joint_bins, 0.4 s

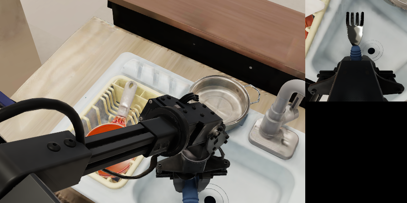R joints -15 -7 45 2 53 -49, 204 -61 89, -2 1 -100, 53 -85 -2, 21. Camera -21 -126 614, 50 29 -82, 49 -87 0

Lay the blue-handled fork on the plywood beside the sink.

119 98 123 127 162 119 0
